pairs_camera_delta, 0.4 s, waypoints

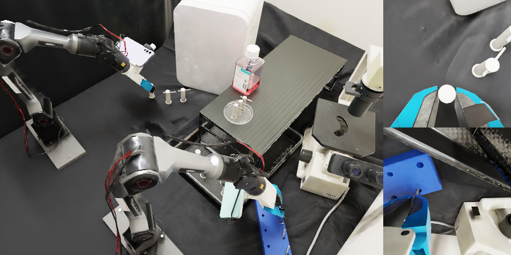R 267 245 897, 51 45 73, 23 -89 39, 2. L -166 -159 1184, 34 26 90, 72 54 -43, 18. Camera 904, 0 -62 -79

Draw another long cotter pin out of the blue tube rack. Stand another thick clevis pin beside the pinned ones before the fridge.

R: position x=+0 y=+0 z=+0 rotation rx=+0.0 ry=+0.1 rz=-0.1 grip=-2 | L: position x=+34 y=+34 z=-38 rotation rx=-0.4 ry=+10.6 rz=+10.4 grip=-18
